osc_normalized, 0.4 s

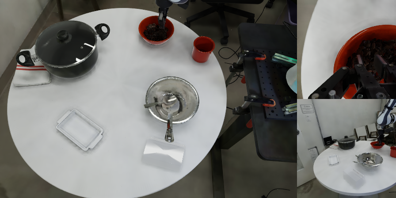R 524 -315 65, -1 2 -100, 16 99 2, 26. Camera 539 467 814, 3 -46 -89, -100 -7 1

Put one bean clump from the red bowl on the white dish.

[-0.002, -0.003, -0.037, 0.000, 0.000, 0.000, 0.42]
